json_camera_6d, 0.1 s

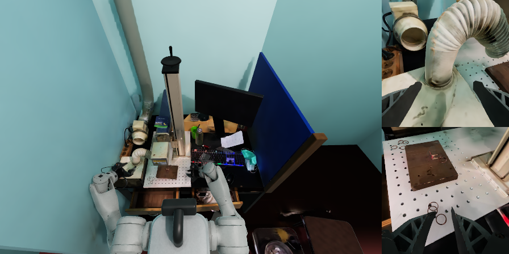R -23 341 1185, -62 25 74, 42 -70 58, 29. L -436 277 1147, 32 -19 93, 92 27 -27, 82. Camera 1163, -2 -66 -76
{"right": {"position": [-0.023, 0.341, 1.185], "rotation": [-0.664, -0.671, -0.330, 0.416, -0.699, 0.582], "gripper": 0.029}, "left": {"position": [-0.436, 0.277, 1.147], "rotation": [0.201, -0.943, -0.267, 0.925, 0.272, -0.266], "gripper": 0.082}}

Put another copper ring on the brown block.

{"right": {"position": [-0.005, 0.351, 1.180], "rotation": [-0.664, -0.672, -0.328, 0.415, -0.696, 0.586], "gripper": 0.029}, "left": {"position": [-0.436, 0.277, 1.147], "rotation": [0.201, -0.943, -0.267, 0.925, 0.272, -0.266], "gripper": 0.082}}
